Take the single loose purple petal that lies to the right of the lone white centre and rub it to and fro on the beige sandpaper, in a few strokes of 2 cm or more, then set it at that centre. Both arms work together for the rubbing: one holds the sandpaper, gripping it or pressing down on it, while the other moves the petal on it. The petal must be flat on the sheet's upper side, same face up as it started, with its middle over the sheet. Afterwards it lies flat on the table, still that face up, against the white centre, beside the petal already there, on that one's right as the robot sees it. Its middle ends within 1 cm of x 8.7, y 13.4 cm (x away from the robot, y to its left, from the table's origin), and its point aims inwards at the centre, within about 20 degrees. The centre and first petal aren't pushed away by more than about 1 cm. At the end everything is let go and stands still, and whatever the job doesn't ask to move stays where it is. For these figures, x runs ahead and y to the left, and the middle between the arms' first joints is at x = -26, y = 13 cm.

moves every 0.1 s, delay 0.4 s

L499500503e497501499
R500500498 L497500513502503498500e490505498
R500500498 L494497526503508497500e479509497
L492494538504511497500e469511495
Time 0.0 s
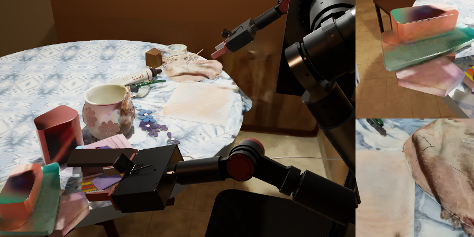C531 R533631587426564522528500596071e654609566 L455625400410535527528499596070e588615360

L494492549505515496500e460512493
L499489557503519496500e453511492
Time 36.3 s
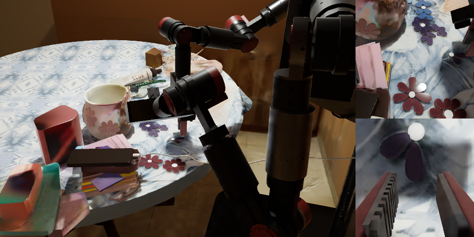C531 R501655493500600500480500598025e551600538 L481618456482557580597500522070e536622364

R500498499e501499495
hold
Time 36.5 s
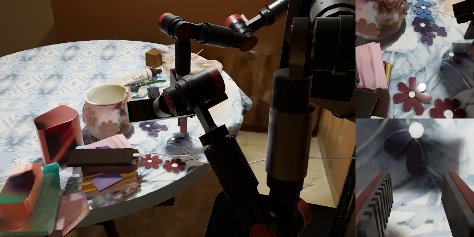C531 R501652493500600500480500598030e551599538 L481618456482557580597500522070e536622364

hold
hold
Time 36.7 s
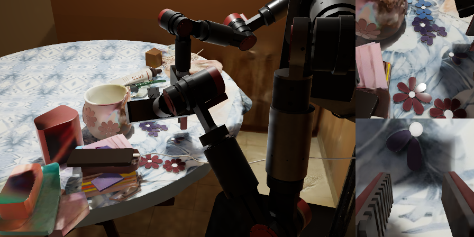C531 R501650493500600500480500598030e550598537 L481618456482557580597500522070e536622364

hold
hold
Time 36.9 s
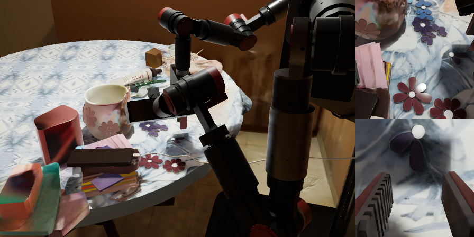C531 R500649492499600499480500598030e550598537 L481618456482557580597500522070e536622364

hold
hold
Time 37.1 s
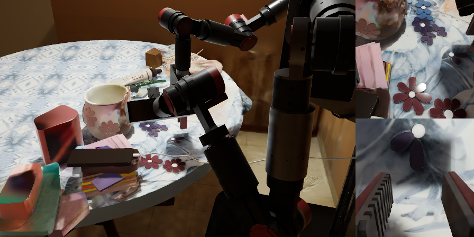C531 R500649492499600499480500598030e550598537 L481618456482557580597500522070e536622364

hold
hold
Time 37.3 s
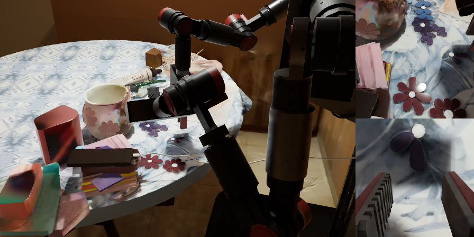C531 R500649492499600499480500598030e550598537 L481618456482557580597500522070e536622364

hold
hold
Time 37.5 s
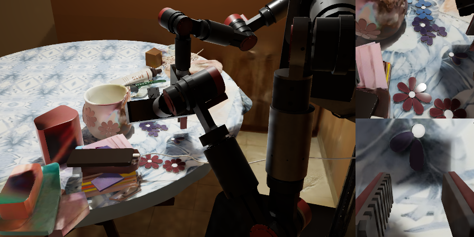C531 R500649492499600500480500598030e550598537 L481618456482557580597500522070e536622364

hold
hold
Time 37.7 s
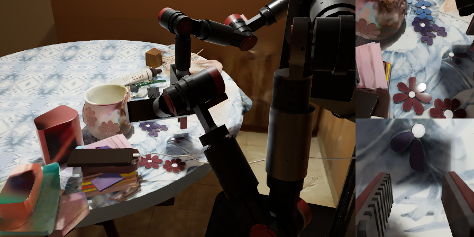C531 R500649492499600500480500598030e550598537 L481618456482557580597500522070e536622364

hold
hold
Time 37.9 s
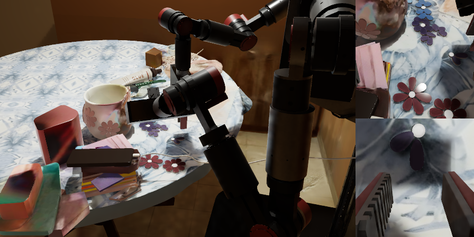C531 R501649492499600500480500598030e550598537 L481618456482557580597500522070e536622364

done
